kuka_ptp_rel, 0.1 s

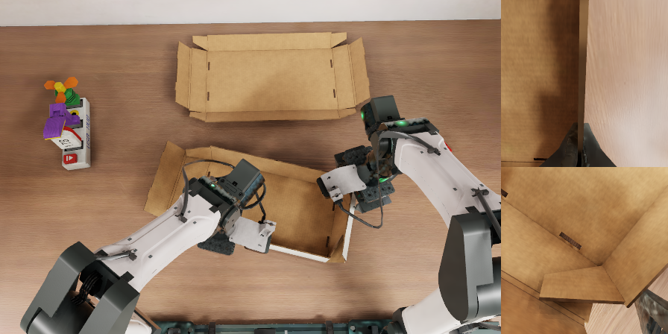R joints 9 100 65 -55 -12 -103, 294 -174 56, -4 20 -98, 93 36 3, 81. L joints -37 91 52 -50 -1 66, 203 95 39, 0 1 -100, -97 25 0, 3. Camera 33 30 886, 35 1 -94, -1 -100 -1

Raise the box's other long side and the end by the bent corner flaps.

R: PTP_REL {A1 0.66, A2 -0.09, A3 0.09, A4 0.19, A5 0.38, A6 3.57}
R: GRIP(75.8)
L: PTP_REL {A1 0.00, A2 0.00, A3 0.00, A4 0.00, A5 0.00, A6 0.10}
L: GRIP(0.0)
